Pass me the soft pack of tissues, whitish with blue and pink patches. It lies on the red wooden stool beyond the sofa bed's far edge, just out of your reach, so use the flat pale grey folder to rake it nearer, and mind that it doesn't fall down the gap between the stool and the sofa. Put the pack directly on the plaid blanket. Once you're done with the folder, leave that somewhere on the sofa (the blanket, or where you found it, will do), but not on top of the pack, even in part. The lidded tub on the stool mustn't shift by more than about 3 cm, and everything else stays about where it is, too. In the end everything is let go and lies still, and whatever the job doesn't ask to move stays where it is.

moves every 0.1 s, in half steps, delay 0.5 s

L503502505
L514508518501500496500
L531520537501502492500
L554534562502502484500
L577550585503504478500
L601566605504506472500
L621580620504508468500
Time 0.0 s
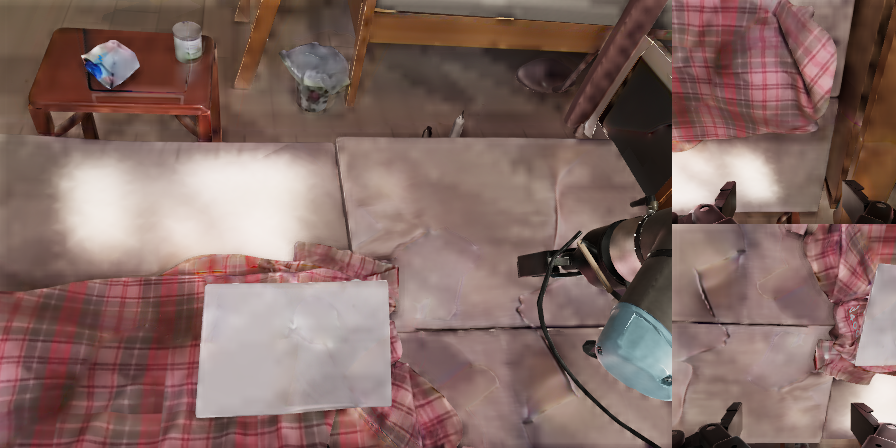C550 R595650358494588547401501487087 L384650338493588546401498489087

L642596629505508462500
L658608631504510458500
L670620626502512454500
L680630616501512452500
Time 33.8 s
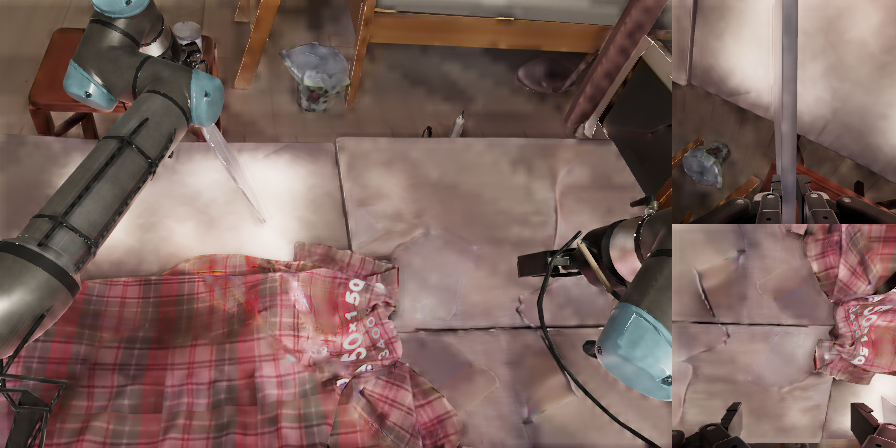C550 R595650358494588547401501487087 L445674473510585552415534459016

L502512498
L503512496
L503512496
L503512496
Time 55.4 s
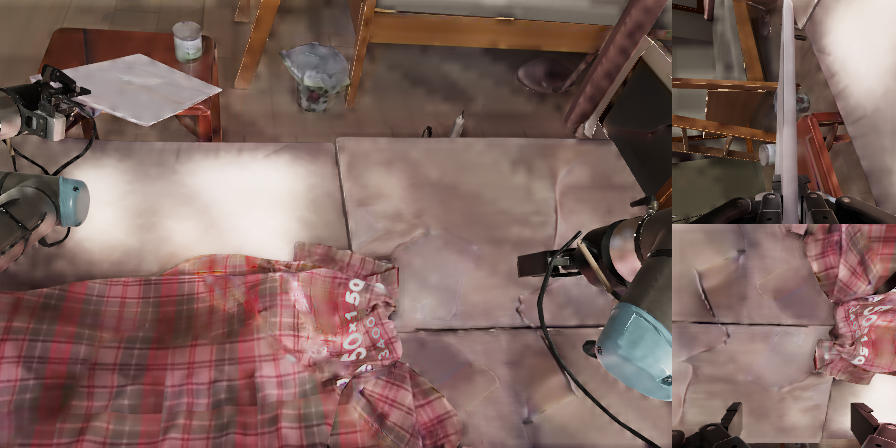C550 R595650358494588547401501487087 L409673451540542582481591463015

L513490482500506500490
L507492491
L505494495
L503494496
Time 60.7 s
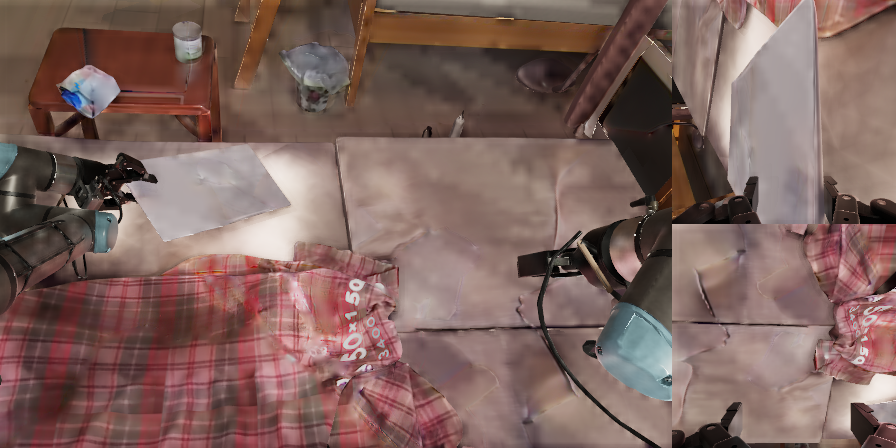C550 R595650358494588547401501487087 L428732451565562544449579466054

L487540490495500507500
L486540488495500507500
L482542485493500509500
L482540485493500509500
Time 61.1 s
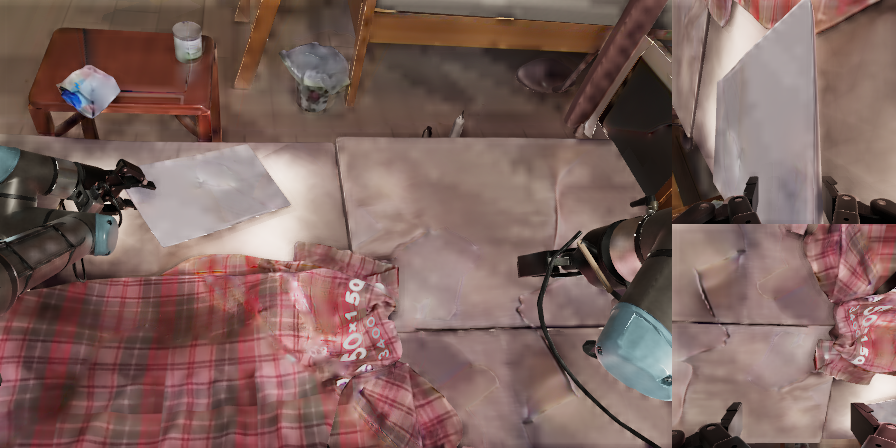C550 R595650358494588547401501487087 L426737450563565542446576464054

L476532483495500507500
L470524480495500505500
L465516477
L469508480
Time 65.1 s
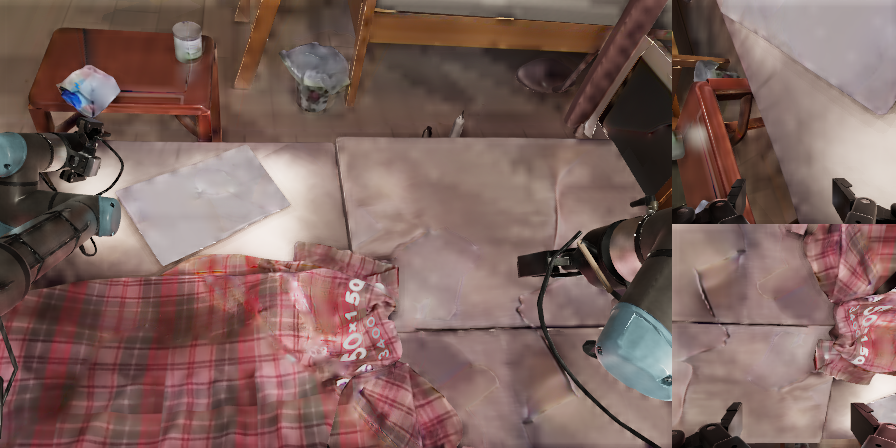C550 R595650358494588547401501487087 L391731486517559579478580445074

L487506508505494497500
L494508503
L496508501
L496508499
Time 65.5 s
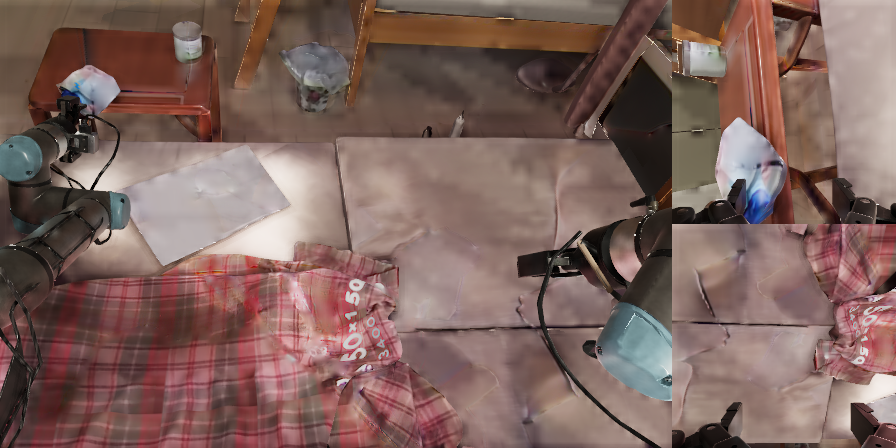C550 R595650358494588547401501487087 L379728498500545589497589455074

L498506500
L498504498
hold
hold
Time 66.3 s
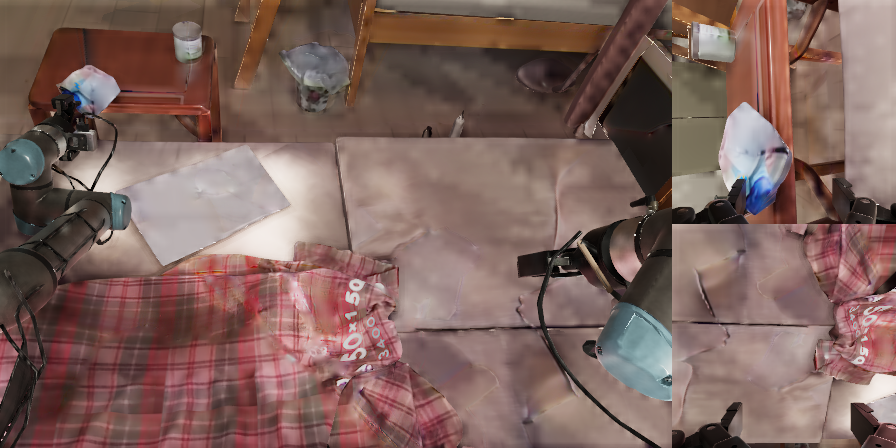C550 R595650358494588547401501487087 L376729500497542591501591458074

L502494502
L502494502
L502494502
L502496502
hold
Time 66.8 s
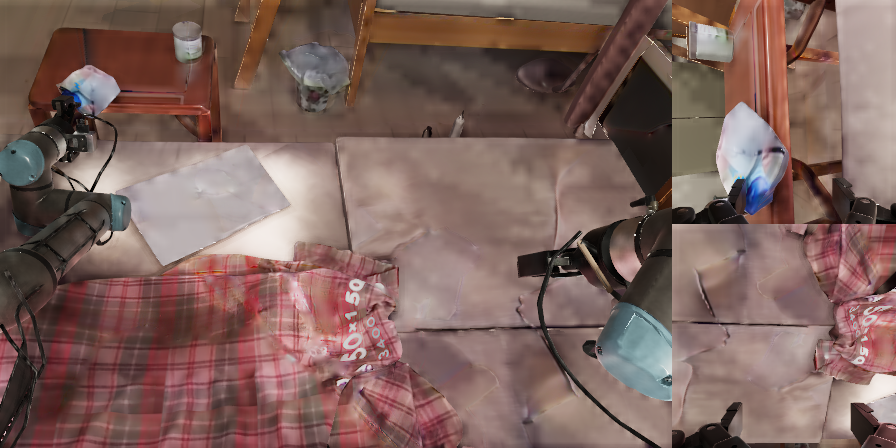C550 R595650358494588547401501487087 L376730500497543590501590457074

hold
hold
hold
hold
hold
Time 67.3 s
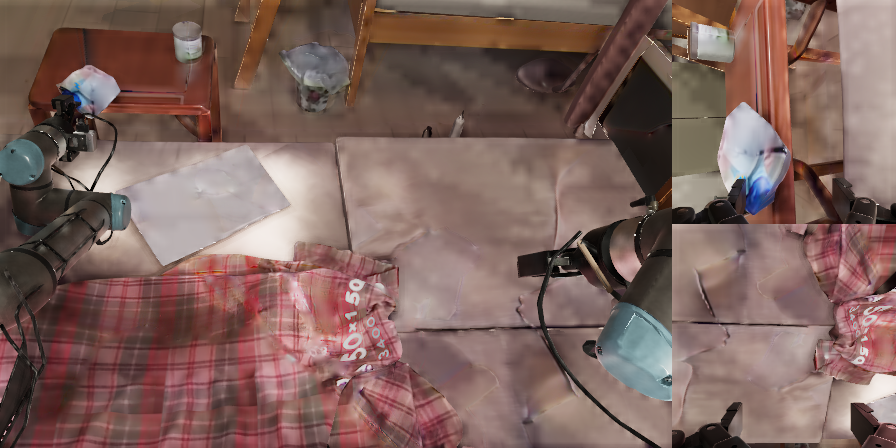C550 R595650358494588547401501487087 L376729500497542591501591458074

L499504510
L499504522
L500506528
L499512534
L500510540
L500510544
L501510536
L501510536
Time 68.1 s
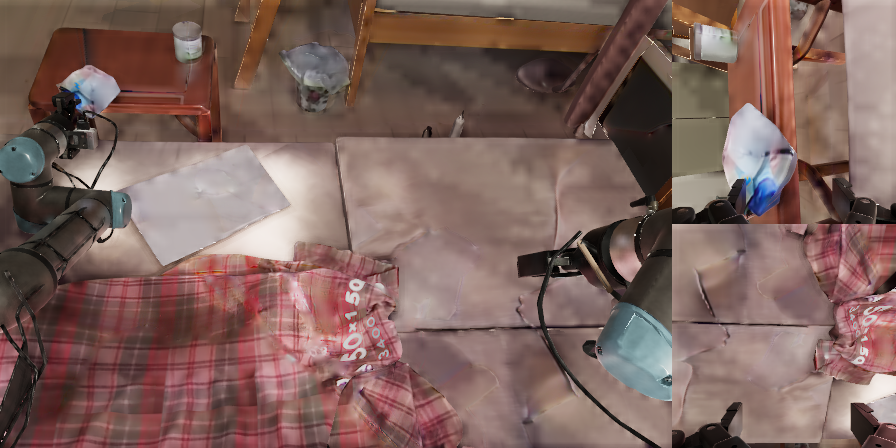C550 R595650358494588547401501487087 L376728502497542591501591458074

L499510538
L498510540
L498510544
L496510546
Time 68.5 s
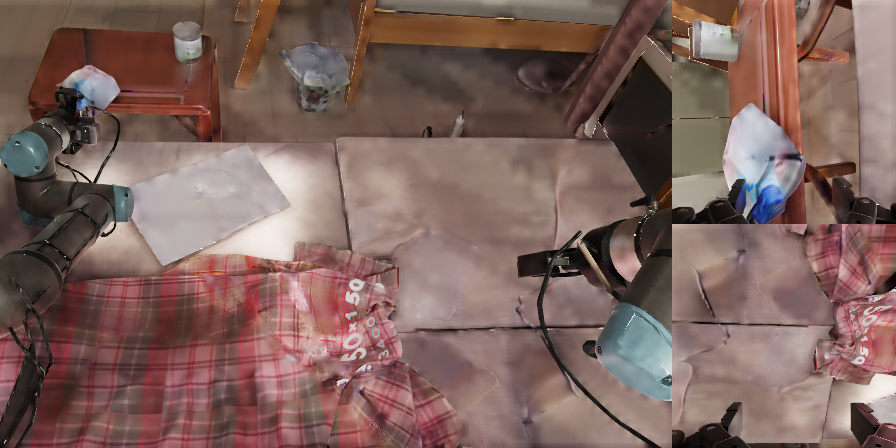C550 R595650358494588547401501487087 L377728507497542591501591458074

L497510540
L495508538
L495508534
L497508524
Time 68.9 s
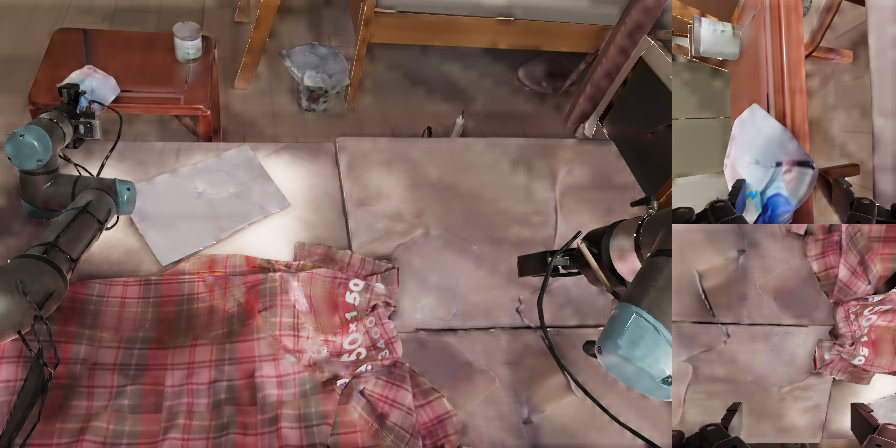C550 R595650358494588547401501487087 L377729511497542591501591458074

L496508516
L497502508500500500460
L497498504500500500460
L498492500498500500460
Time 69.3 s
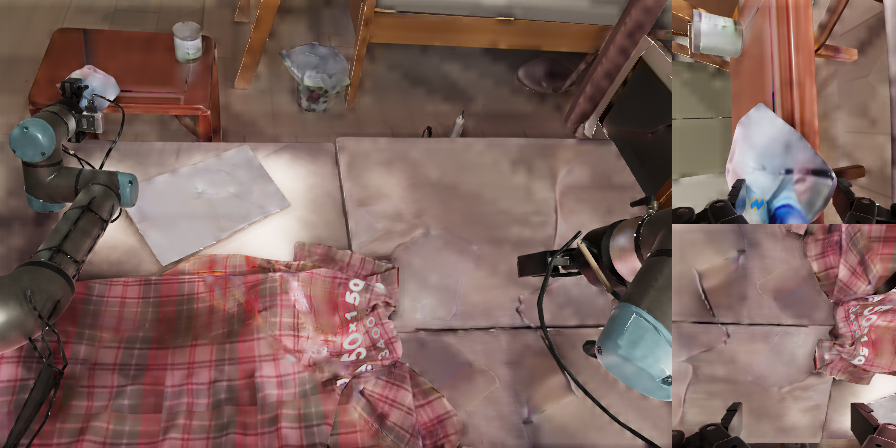C550 R595650358494588547401501487087 L376729516497542591501591458074

L498488500
L498482500498500500460
L498474500500500500460
L498472498500500500466
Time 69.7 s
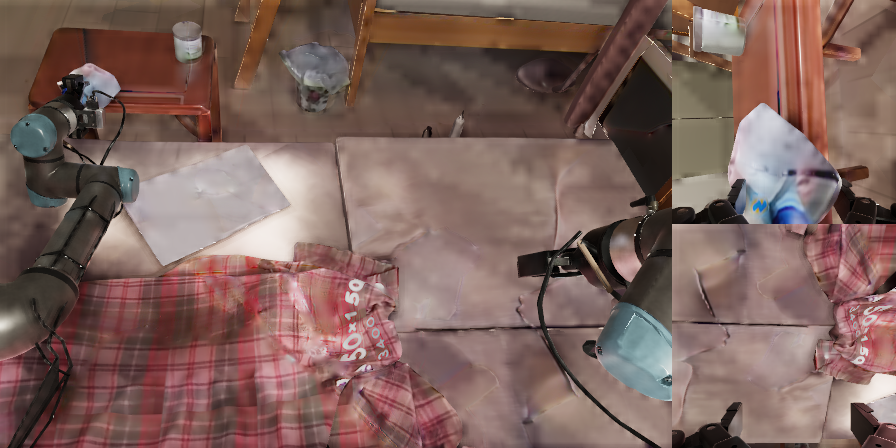C550 R595650358494588547401501487087 L376728518497542591501591458074

L499472496500500500466
L499468492500500500476
L499464490500500500477
L500458486500500500478
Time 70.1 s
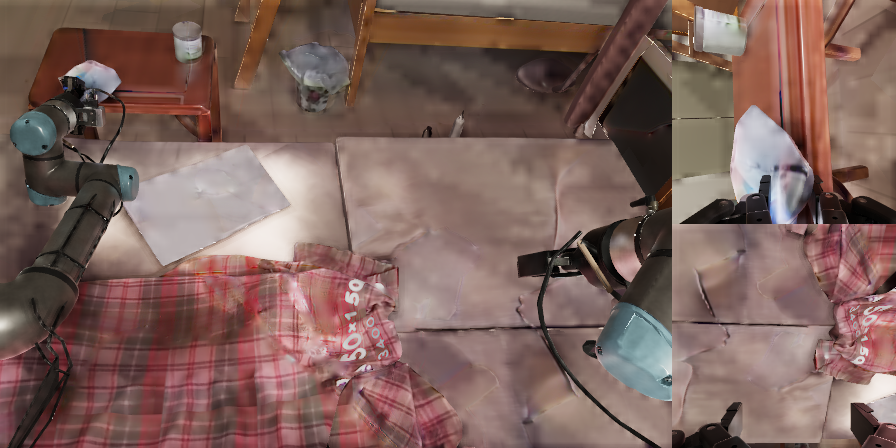C550 R595650358494588547401501487087 L376727518497543590501590457034

L500456486500500500479
L500454484500500500480
L500454484500500500481
L500452484500500500483
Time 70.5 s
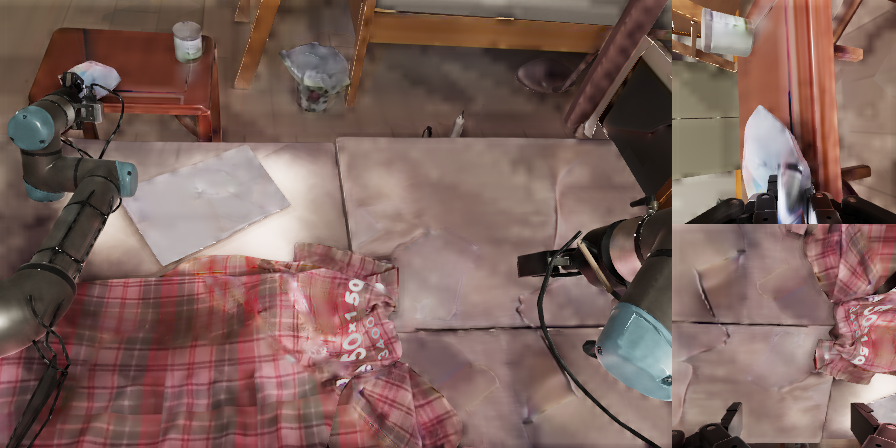C550 R595650358494588547401501487087 L376723518497543590501591458021

L502462488500500500484
L501472492500500500484
L501484494
L501490496
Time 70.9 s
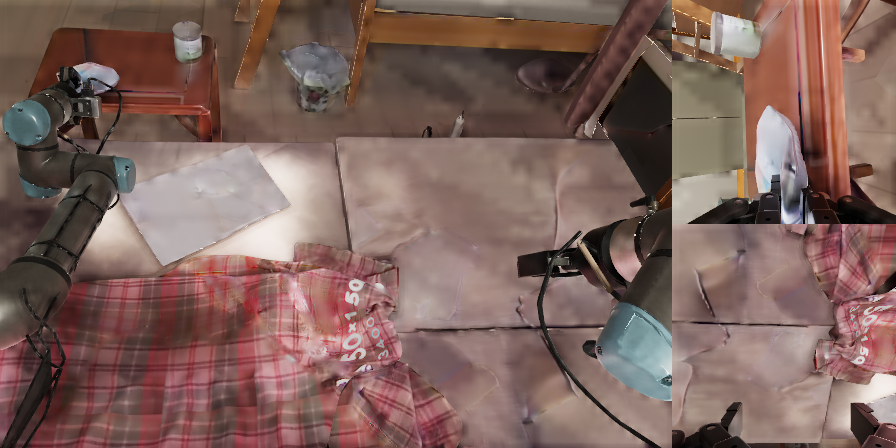C550 R595650358494588547401501487087 L376718516497543590501590457016

L500494498
L500496500
hold
hold
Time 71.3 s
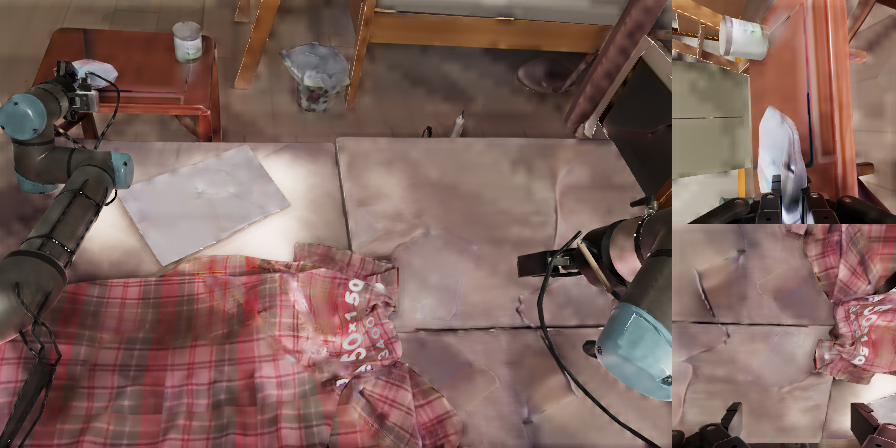C550 R595650358494588547401501487087 L376714515497543590501590457016

hold
L504498499
L521498497
L544496492498500498490
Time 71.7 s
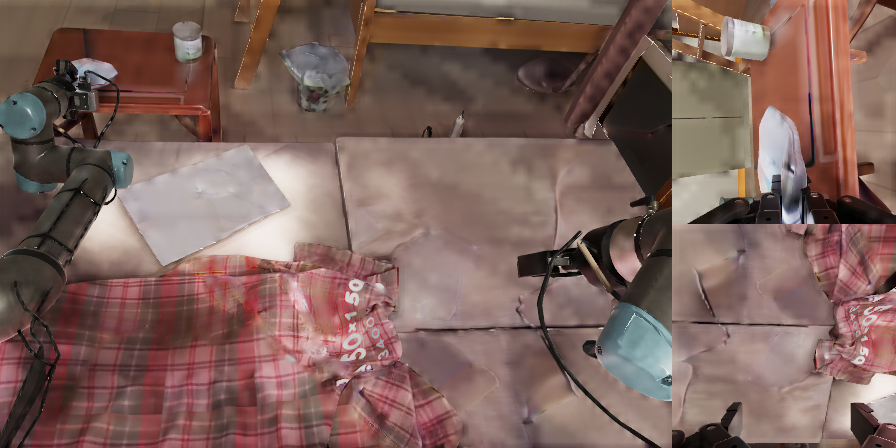C550 R595650358494588547401501487087 L376714515497543590501590457016

L573494486496502497490
L604492476493502495490
L634488464491502495490
L663486448489504494490
L685484429487504494490
L703484407485504494490
L714484382485504494490
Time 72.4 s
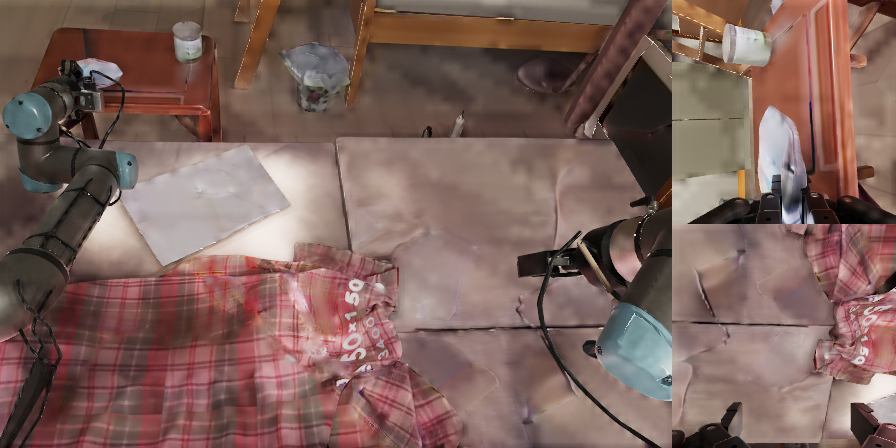C550 R595650358494588547401501487087 L382713514498543590502590457016

L722484357483504494490
L670490382486504496490
L666490361486504496490
L664494339486504498490
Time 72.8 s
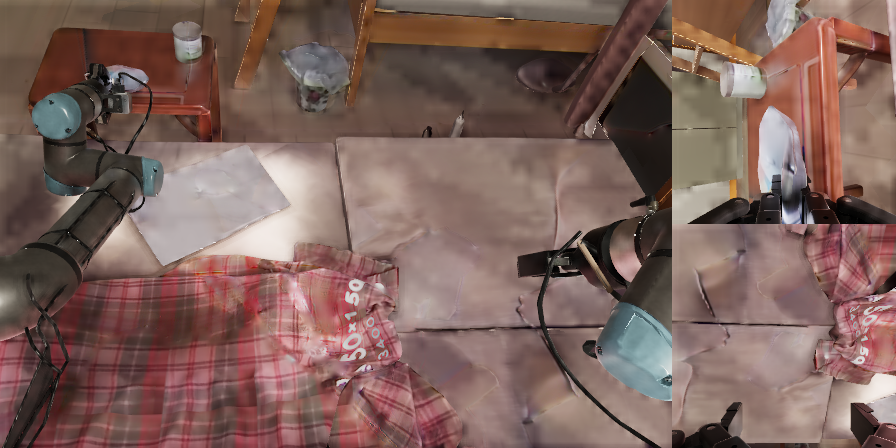C550 R595650358494588547401501487087 L399711509500547588503588453016

L670496303486504498490
L634498337488502498490
L629500314488502500490
L618502292488504500490
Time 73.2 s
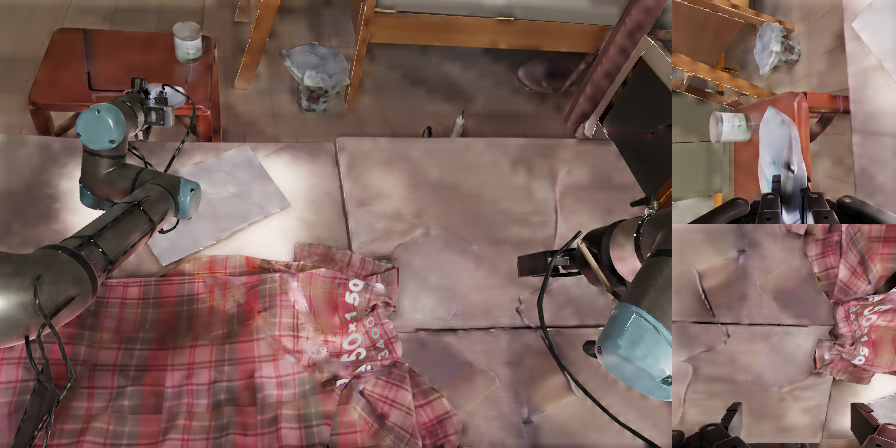C550 R595650358494588547401501487087 L426709492503553585505585447016

L612506261488504502490
L584506304490504503490
L572512288490504503490
L555516277490504503490
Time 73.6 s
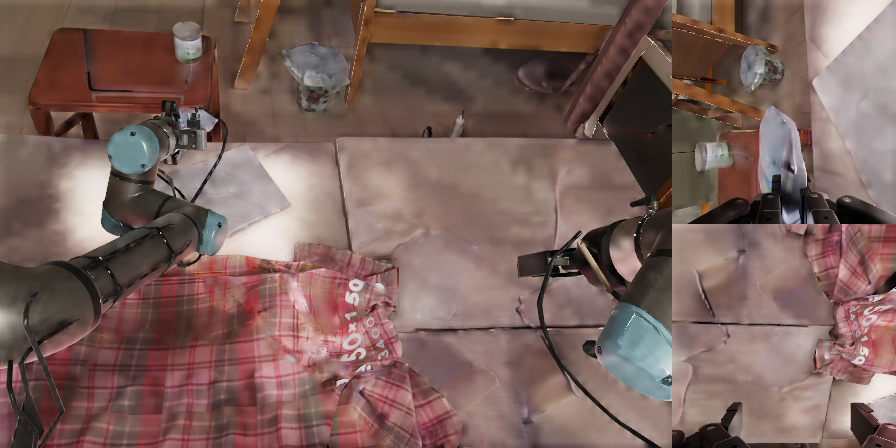C550 R595650358494588547401501487087 L445708472505558582505582442016

L542522255489504505490
L526526239491504505490
L512522298493504505490
L495526301495504505490
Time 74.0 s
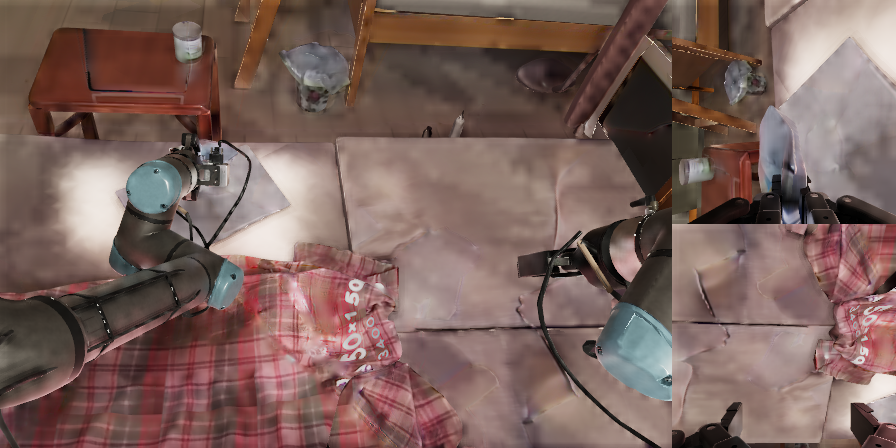C550 R595650358494588547401501487087 L458708447506561579503579438016

L482530308495504505490
L470532304495504505490
L460536307495504505490
L452536322497504506490
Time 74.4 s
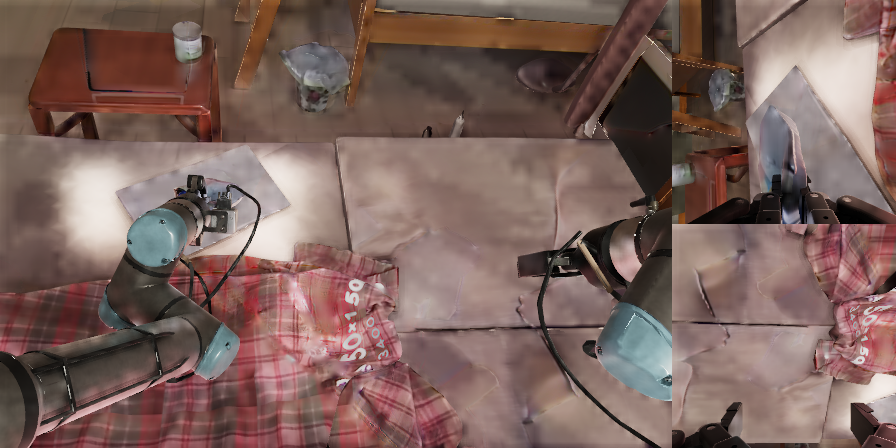C550 R595650358494588547401501487087 L463710418506564576501576435016

L449534344497504506490
L452532368
L458526397
L468520427
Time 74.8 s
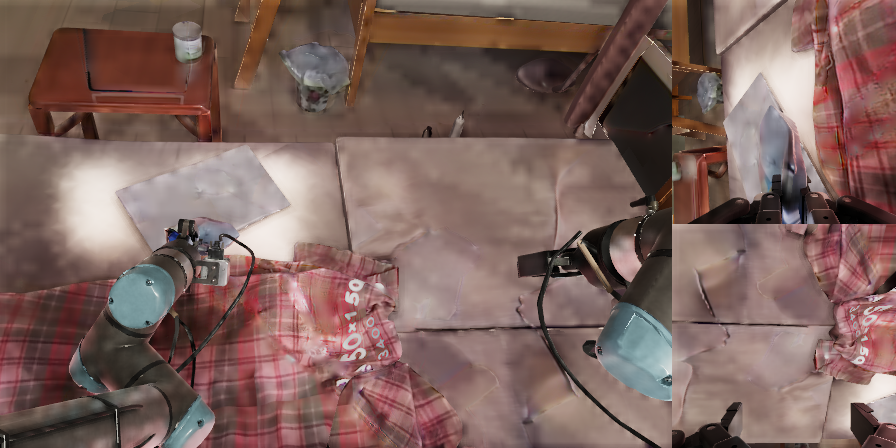C550 R595650358494588547401501487087 L462713398506566575499575434016

L478514453
L485510474
L492506485
L495504493
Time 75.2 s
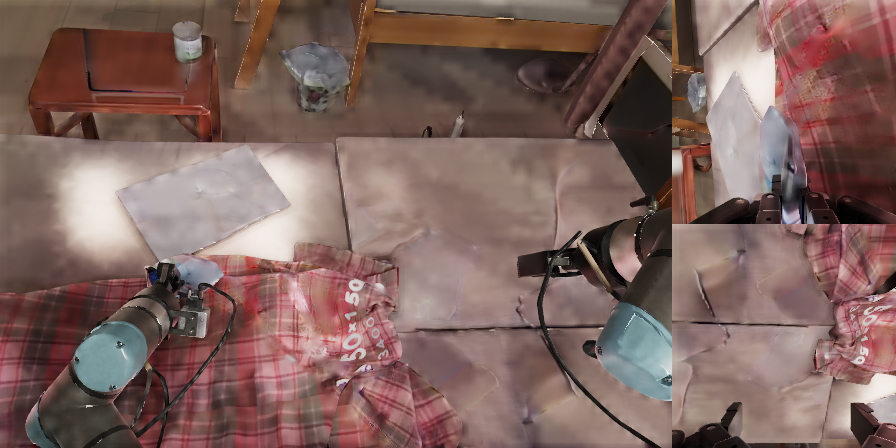C550 R595650358494588547401501487087 L456717377506567574496574433016

L497504495
L498504498
L498504498
hold
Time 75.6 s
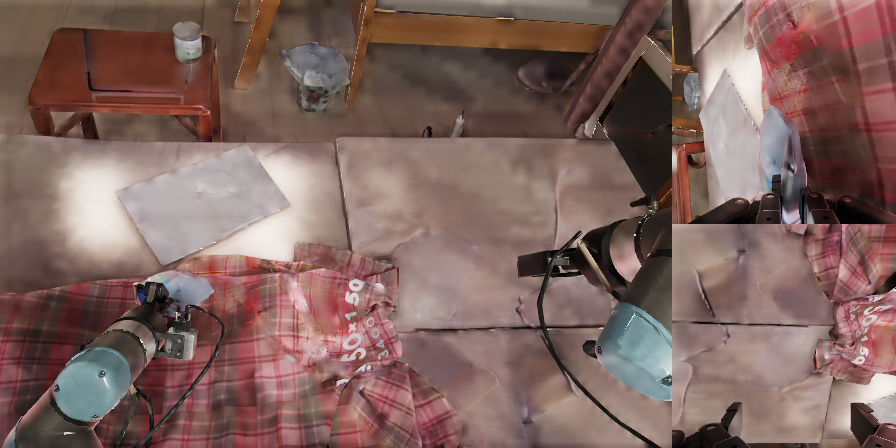C550 R595650358494588547401501487087 L453718372506567574496574433016

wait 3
L500508502
L500516502
L500528500500500502540
L500538498500500502540
L500534498500500502540
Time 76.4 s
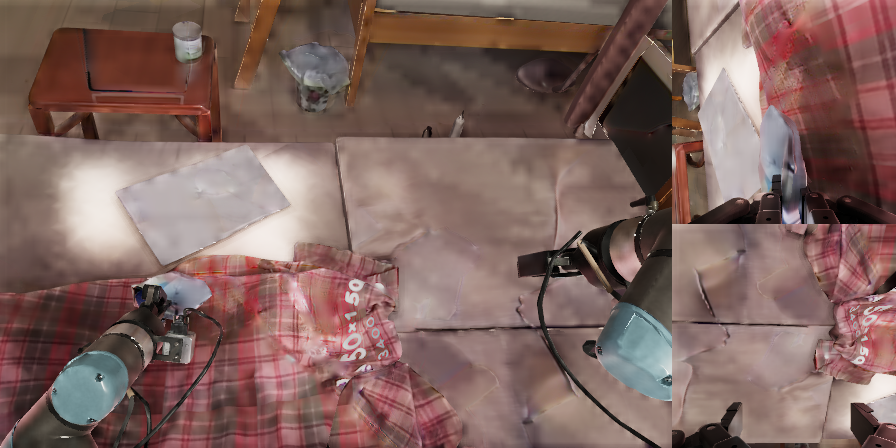C550 R595650358494588547401501487087 L453719371506567574496574433016

L499532492498500500540
L500528488496500499538
L498528484494500499523
L498528482494500499509
L499528480494500501508
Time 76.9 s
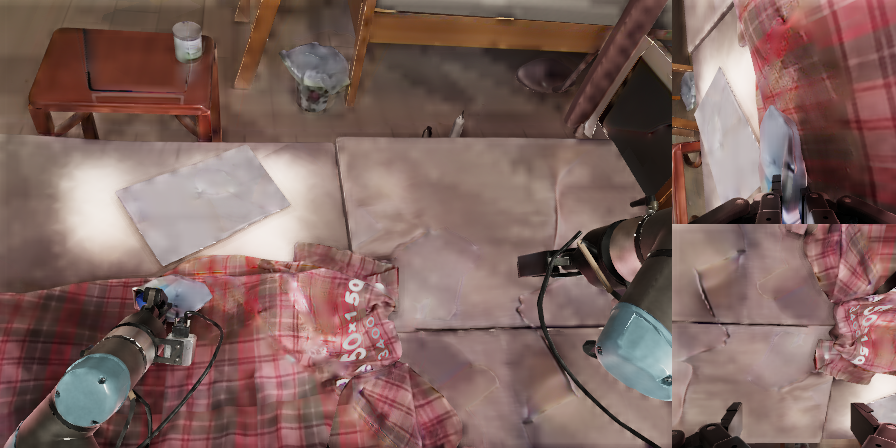C550 R595650358494588547401501487087 L453721371505567574495574433021

L499528478494500501500
L500526474494500501500
L498528467494500501500
L498524469494500501500
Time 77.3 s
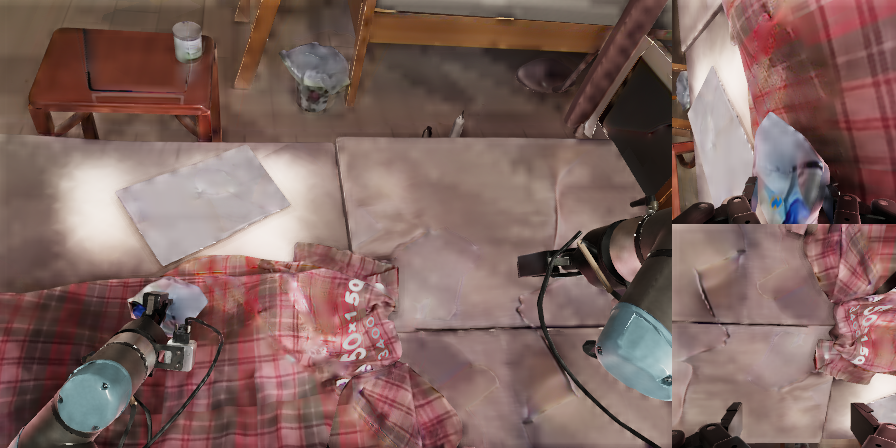C550 R595650358494588547401501487087 L453726370505568573495573432063

L499522465
L497518463
L497514461496500499500
L498510457
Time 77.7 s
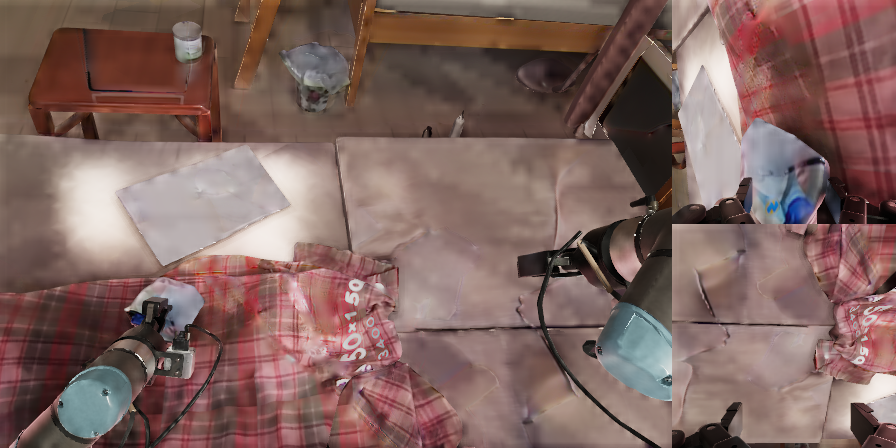C550 R595650358494588547401501487087 L452729367505570571495571430064

L496506455
L496502455
L496494455
L496486457
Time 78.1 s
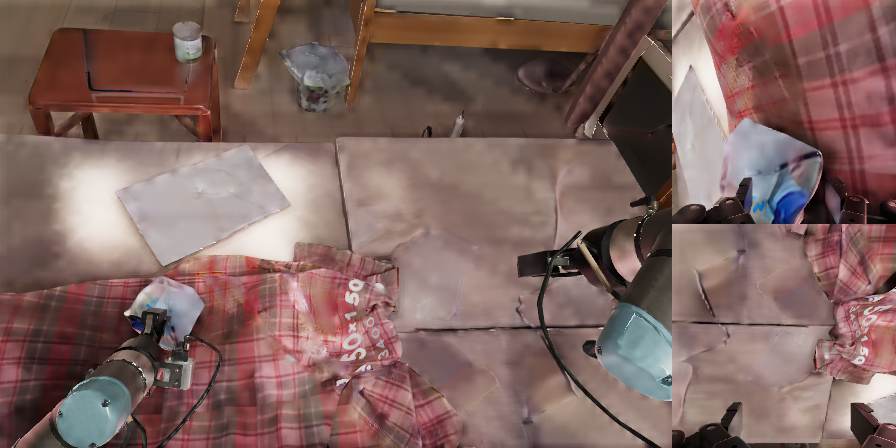C550 R595650358494588547401501487087 L452732363505571570495570429064

L498480459
L497472465498500500500
L498464473496500499500
L499458478
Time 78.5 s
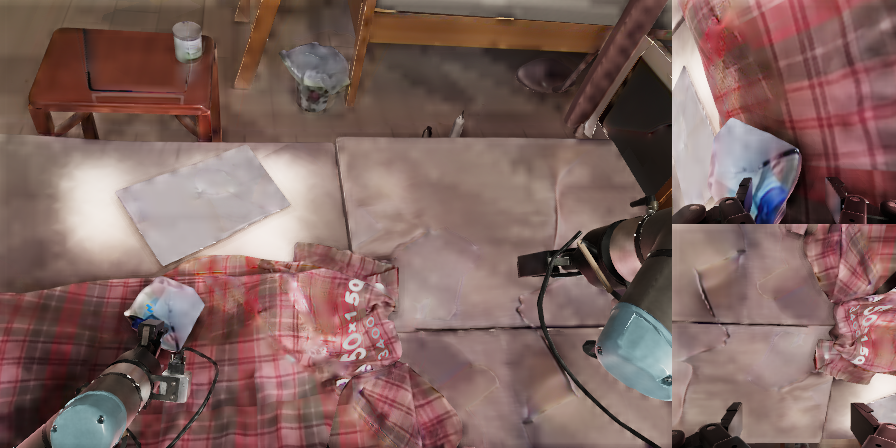C550 R595650358494588547401501487087 L452732358505572569495569428064

L498456482494500501500
L500458486
L500458486
L500456486496500499500
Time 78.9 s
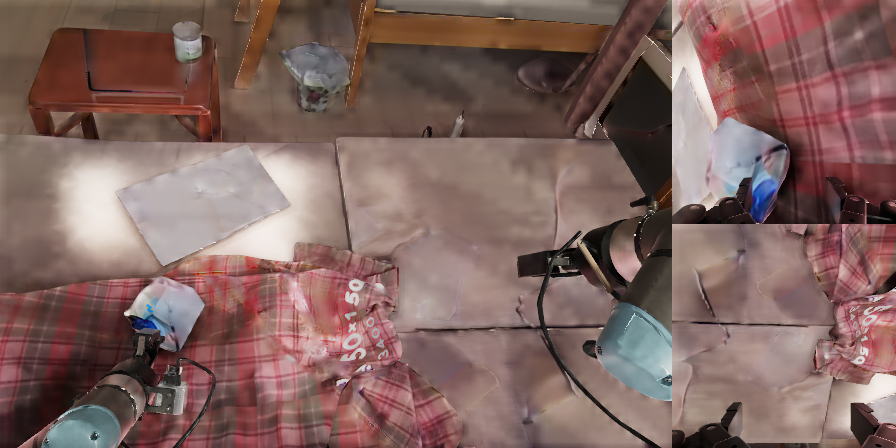C550 R595650358494588547401501487087 L451730353505572569495569428064

L500454486494500499500
L500452486
L500458486
L500458486496500499500
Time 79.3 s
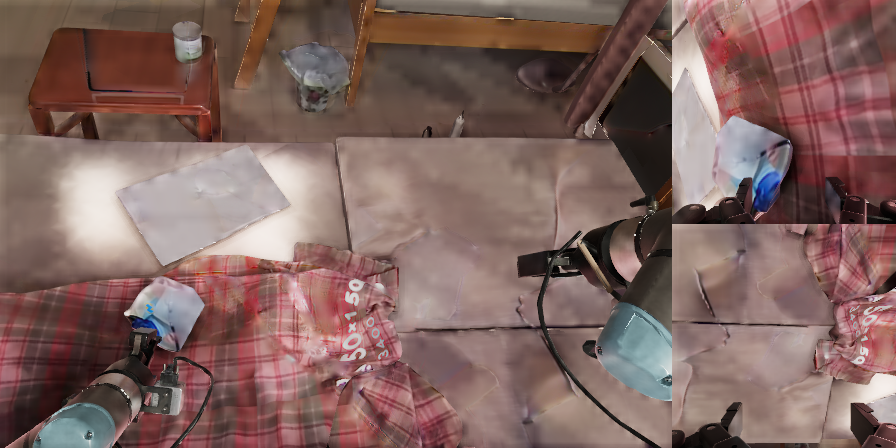C550 R595650358494588547401501487087 L451725351504574567495567426064

L500456486496502499500
L502460488
L501470490
L501480494
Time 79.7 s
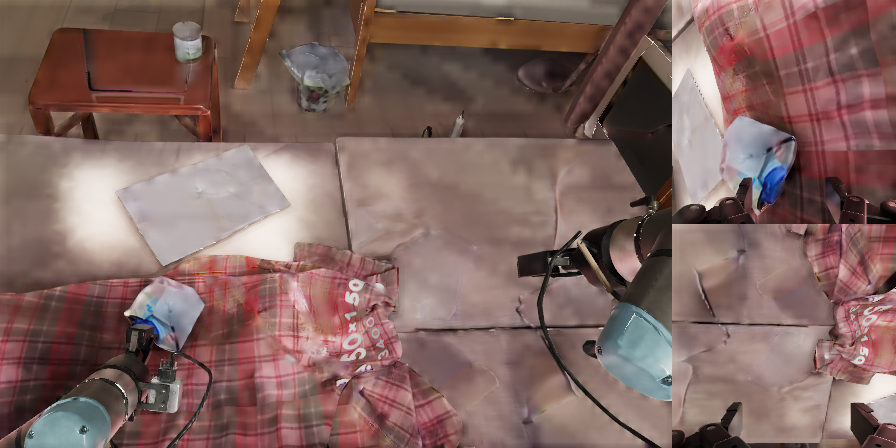C550 R595650358494588547401501487087 L451720349504575566495566425064

L501488496
L500494498
L502496498
hold
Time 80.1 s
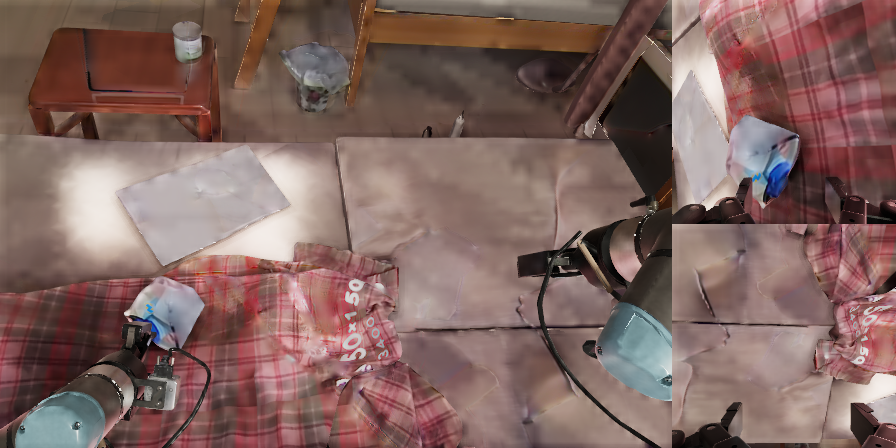C550 R595650358494588547401501487087 L451715348505576565495565424064

hold
hold
hold
hold
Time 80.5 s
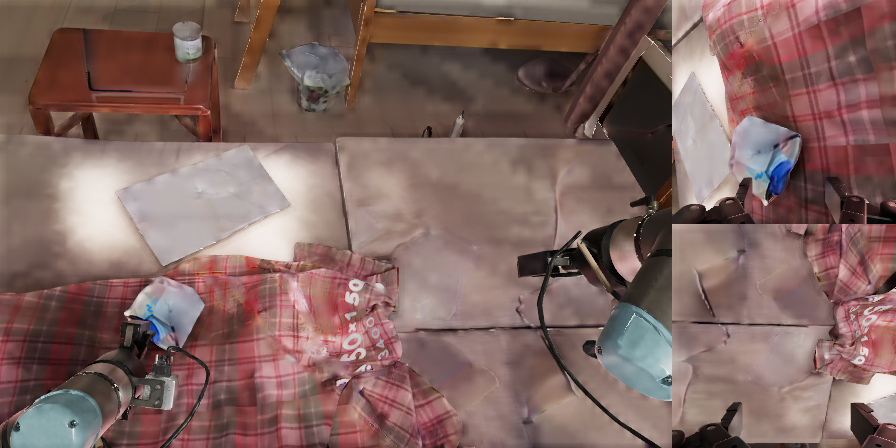C550 R595650358494588547401501487087 L451714347505576565494565424064

hold
hold
hold
hold
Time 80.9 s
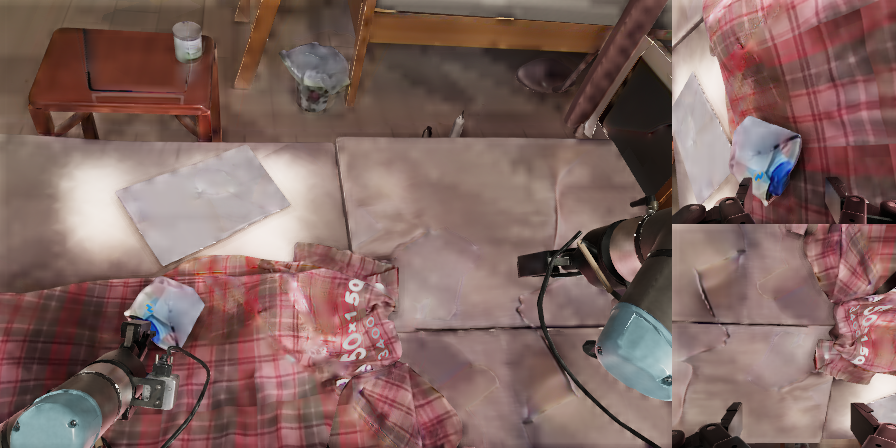C550 R595650358494588547401501487087 L451713347505576565494565424064

hold
hold
hold
hold
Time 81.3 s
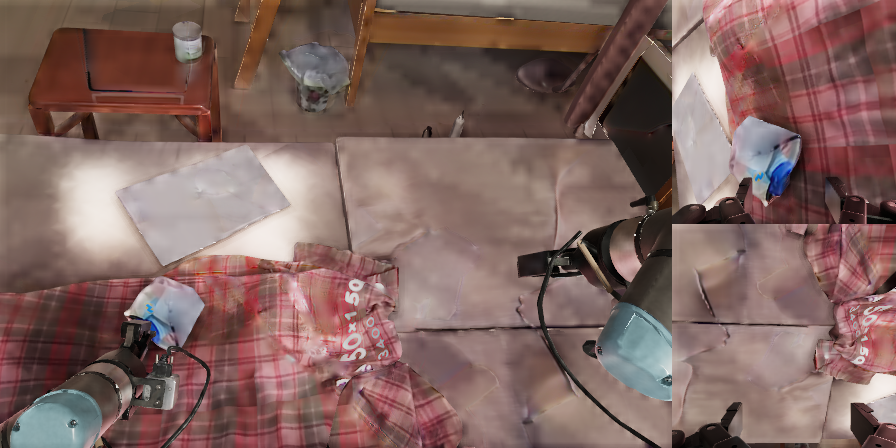C550 R595650358494588547401501487087 L451713347505576565494565424064

hold
hold
hold
hold
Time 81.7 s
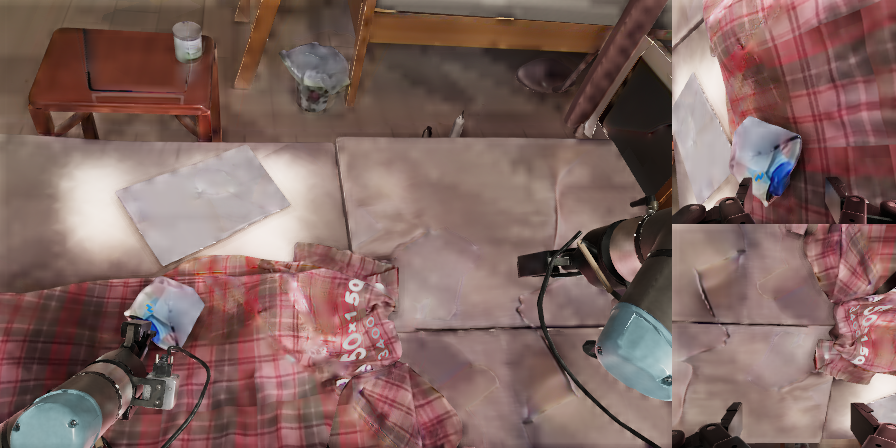C550 R595650358494588547401501487087 L451713347505576565494565424064

done
